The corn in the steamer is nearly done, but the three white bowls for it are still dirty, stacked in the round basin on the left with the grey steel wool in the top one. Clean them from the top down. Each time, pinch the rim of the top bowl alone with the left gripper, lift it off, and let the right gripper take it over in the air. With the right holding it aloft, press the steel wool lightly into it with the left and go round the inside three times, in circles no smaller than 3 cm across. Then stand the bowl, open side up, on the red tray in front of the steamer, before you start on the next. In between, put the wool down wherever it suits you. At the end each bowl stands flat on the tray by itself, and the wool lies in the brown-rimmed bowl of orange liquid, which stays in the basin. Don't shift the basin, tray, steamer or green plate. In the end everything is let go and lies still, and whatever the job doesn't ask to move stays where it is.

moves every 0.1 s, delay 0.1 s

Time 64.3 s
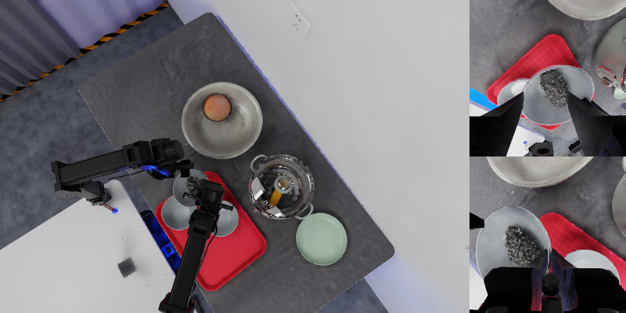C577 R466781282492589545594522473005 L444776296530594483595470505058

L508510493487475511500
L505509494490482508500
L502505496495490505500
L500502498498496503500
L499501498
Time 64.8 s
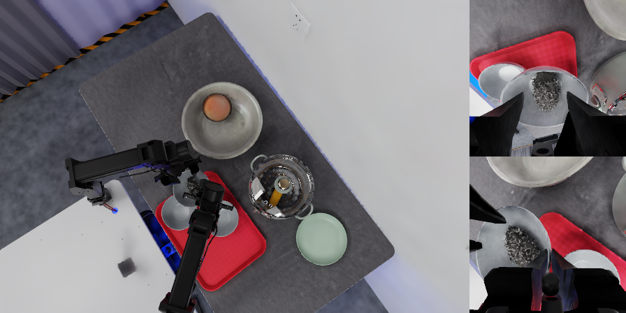C577 R466781282492589545594522473005 L448779294525594477592485537058

L498501499
L498502499
L498502499
L498501499
hold
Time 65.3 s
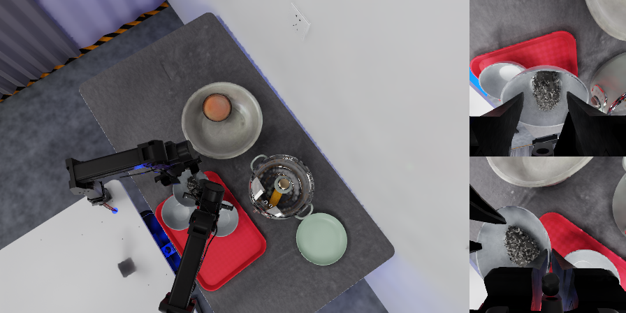C577 R466782282492589545594522473005 L448779294524594477592486537058

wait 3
L503505498499500500500
L507509495
L510516491498500500500
L513520489497500500500
L513520489
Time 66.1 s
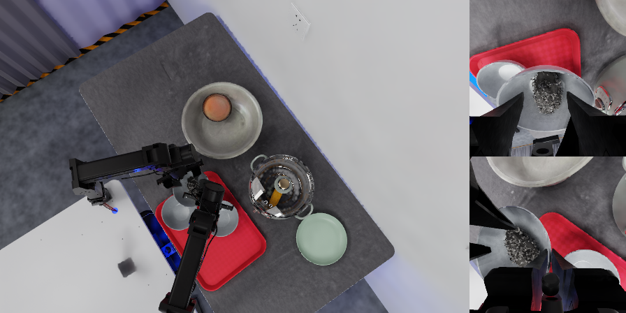C577 R466782282492589545594522473005 L449782292523594476592488538058

L511519490
L508514493
L506510496
L504505498499500499460
L502502499499500499460
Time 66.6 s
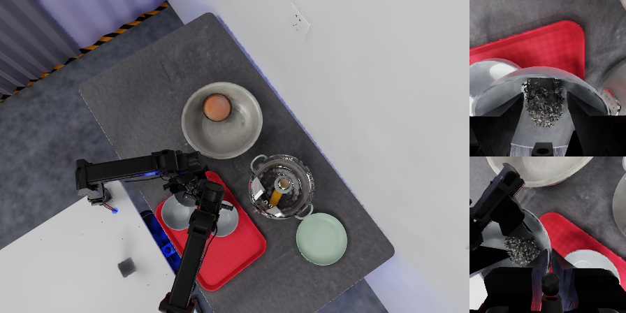C577 R466782282492589545594522473005 L453790288522594474592489538058

L501501499499500499460
L501501500500500499466
L501500500500500499466
L501499500500500499466
L502496503502499498490
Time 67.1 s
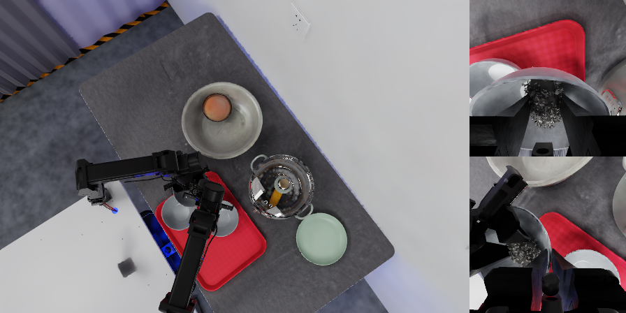C577 R466782282492589545594522472005 L453791288522594474592489538036

L502492506505498497490
L503489511509497495490
L504487513512497493490
L504489511510497494490
L503492508508497496490
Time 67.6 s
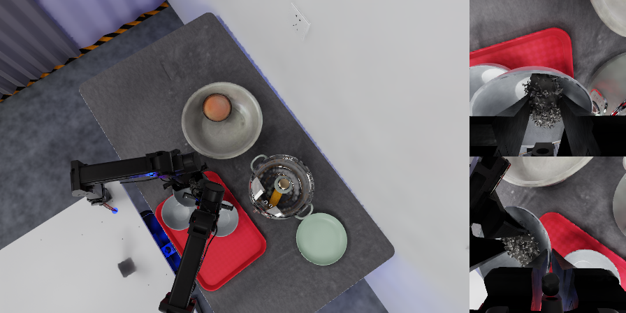C577 R466782282492589545594522473005 L454787291530594484589478539036

L502497506505498498490
L501499504
L500500502
hold
hold
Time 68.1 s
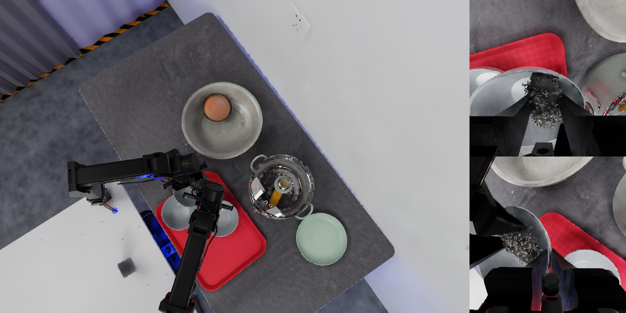C577 R466782282492589545594522473005 L455786292532594489588474540036

hold
hold
hold
L489505504502499510490
L478509506505498519490
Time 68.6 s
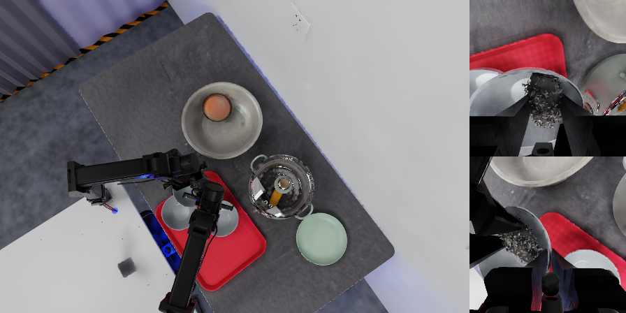C577 R466782282492589545594522473005 L455786293532594491588474540036

L472513496497499522490
L471515487488500521490
R502500499 L482513477478501512490
R503500499 L492512471473502504490
R503500499 L507500475476502491490
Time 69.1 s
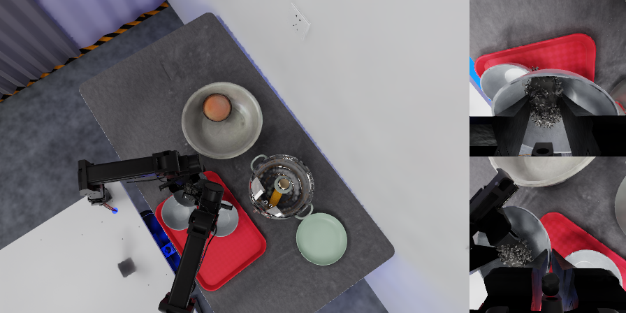C577 R465782282491589545594523473005 L447790288511596475592500540036

R503499500 L519489479480501483490
R501498502 L526487492492500478490
R498499503 L530490502502499477490
R496499502 L523500516514497485490
R497499501 L516508525521495492490
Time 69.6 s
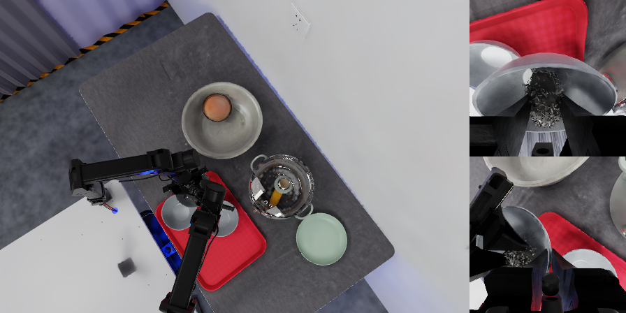C577 R467782282493589545593521472005 L455788285534587464590482541036

R497500500 L498504527523495505490
R497500500 L485496526523495514490
R497500499 L473496515514496521490
R499501497 L465501505505497525490
R502502497 L469510490491499522490
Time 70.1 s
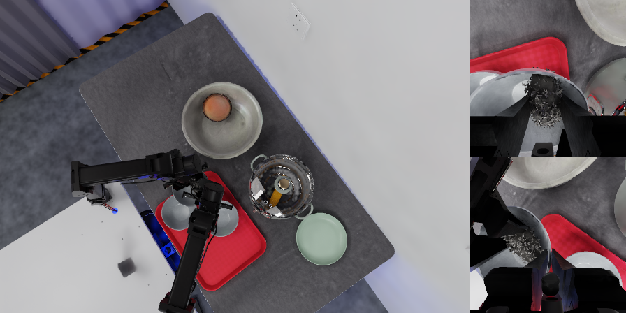C577 R465781283492588546594523474005 L453787293525597492590480539036

R503502497 L475516480481501517490
R504501498 L490511473475502505490
R504500499 L501503471473502496490
R503500500 L515493478480501486490
R501499502 L525485486486500479490
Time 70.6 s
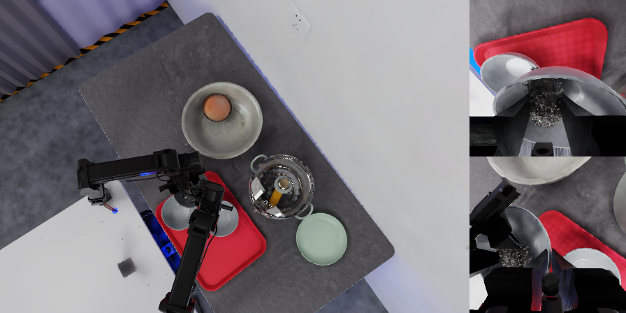C577 R466782282492590544594522472005 L448791284515592464592501540036

R498498503 L529489500499499478490
R497498502 L528496511509497480490
R497499501 L516504522519496491490
R497499501 L507506528525495499490
R497500500 L489501525522495511490
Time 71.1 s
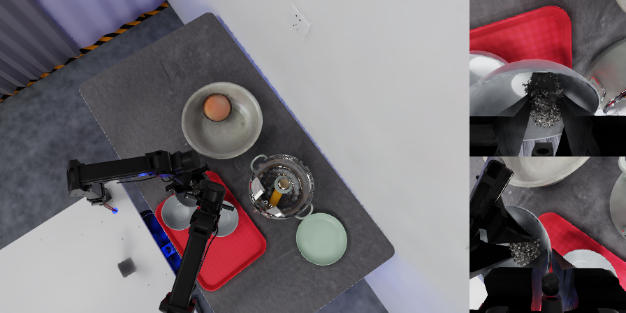C577 R467782282493589545594521472005 L457789288537589475588475541036

R498500500 L477493520518496519490
R499501498 L469498508506497523490
R501502497 L465506496497498525490
R503502497 L474514483485500518490
R503501498 L483517473476502511490
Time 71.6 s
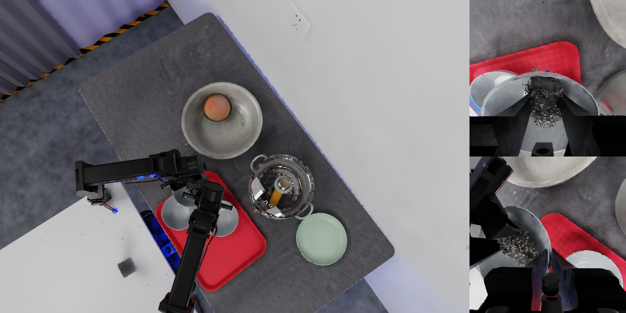C577 R465781282491589545594523473005 L449788291515598488591491540036

R505500500 L498507472474502499490
R503500501 L510494474475502489490
R502499503 L521488485485501481490
R500498504 L528486493493500476490
R497499503 L528494508507498480490
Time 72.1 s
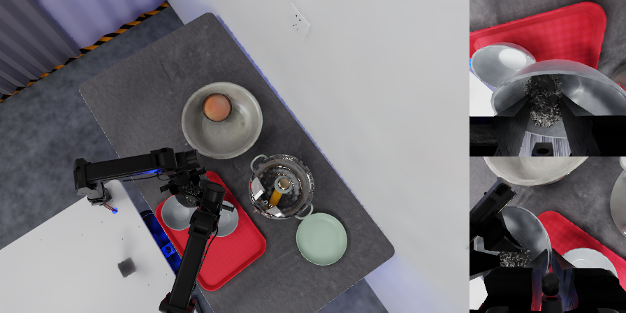C577 R467782282493590544594521472005 L451789283524588460591494540035

R497499502 L524502519516496486490
R497500501 L508504525522495498490
R497500500 L495502528525495507490
R497500500 L480498520518496516490
R499501498 L469497514512496523490
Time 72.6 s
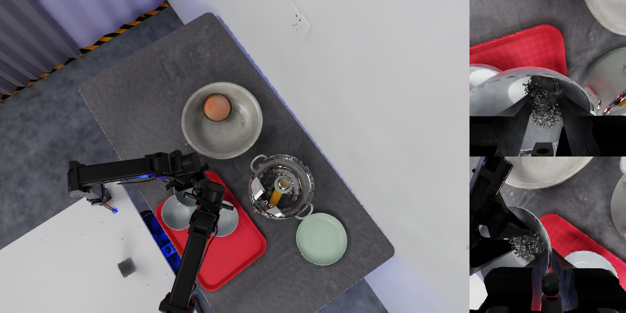C577 R467781283493589546594522472005 L457788291536592484588473539035

R500502497 L467504499499498524490
R503502497 L469511487489500522490
R503502497 L482514476479501512490
R504501500 L492512471473502504490
R504500500 L507496475476502491490
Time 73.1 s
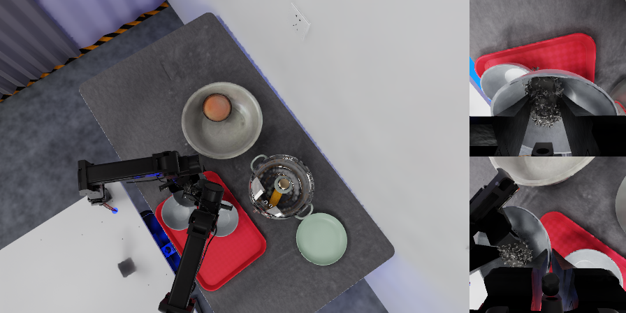C577 R465782282491589544594523473005 L447790287511596476592500540035

R502499501 L518481479479501483490
R500499503 L514482486487501487490
R498499503 L507490491493501494490
R497500501 L501498494497501499490
R498500501 L499499495
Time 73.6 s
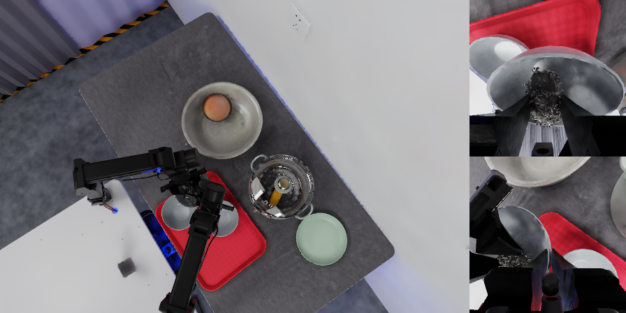C577 R467782282493589545594522472005 L452786282524587458591494540035

L499499495
L499499495
L500498496
L500499497
L500499498
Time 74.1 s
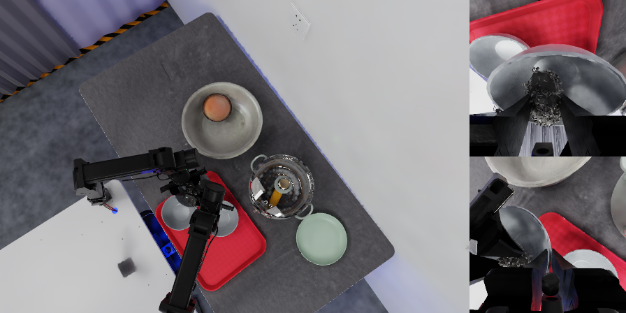C577 R467782282493589545594522472005 L451786282524587457592495540035

L500499498
L500499498
hold
L499491505502500500490
L497482511504499500490
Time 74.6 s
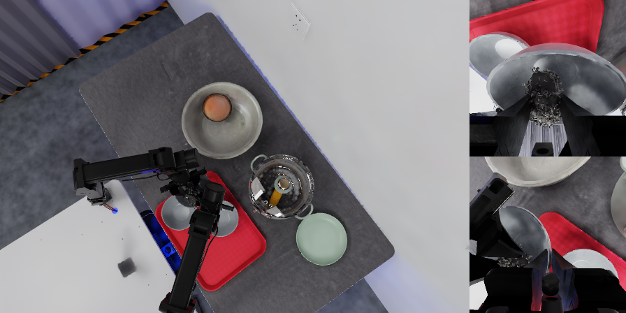C577 R467782282493589545594522472005 L451785281524587456592495540035

L496469528510498500490
L494462543515496500490
R503502489 L496467560518494499490
R506503480499500501495 L499476567517493499490
R512503462499500502495 L507493574515492497490
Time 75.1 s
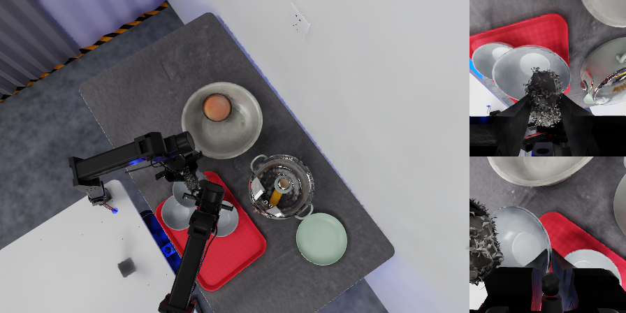C577 R466782281491589545593523473005 L452768297531590470589483543035

R517501451501500502495 L512504575513492496490
R519503442501499502495 L516514575512492495490
R518505441501499503495 L519520574511492494490
R516509440501498504495 L520525572511492493490
R515511440501498504495 L520527572511491494490
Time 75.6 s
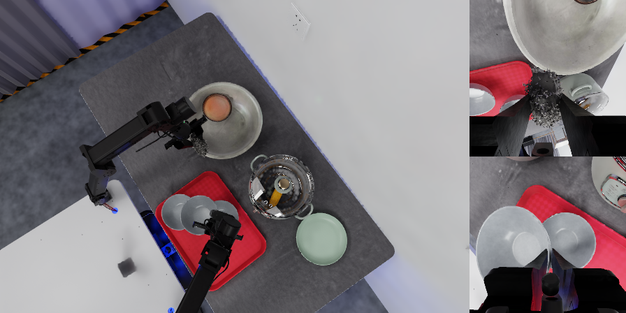C577 R474784255488589545591528471005 L459772329542590487581469550035

R514515441500497504495 L519530571510491495490
R513518442500497504495 L518533571509491495490
R511524443500497504495 L517537569509491496490
R509528445500497505495 L516539567509491497490
R505530456500497504495 L513539558507491499490
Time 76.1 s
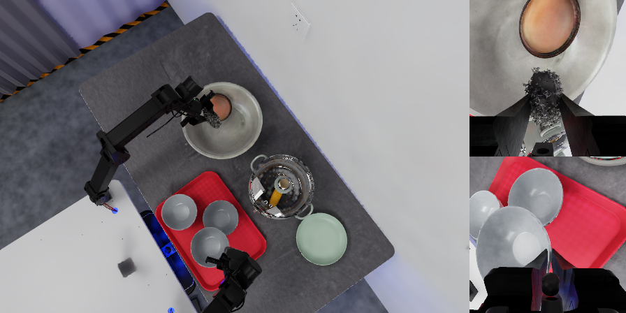C577 R483793227483588545590533470005 L469788359551586501570458557035

R502529466501497504495 L509539550506491500490
R498522480502497503495 L504530535504492501490
R496517488502497503495 L502522526504493501490
R494509495501498503495 L500511517504495501490
R492504496501499504495 L499505513504497501490
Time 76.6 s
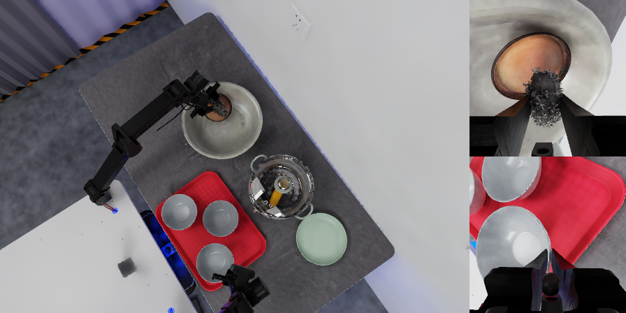C577 R487804216481587545590534472005 L473802373552585507565455561035

R492501497500499504495 L497504511503497502490
R491500497500499504495 L496504510503497502490
R491500497500499504495 L495505509502497502490
R491500497500499504495 L495505509502497502490
R493500497 L497501507502498501490
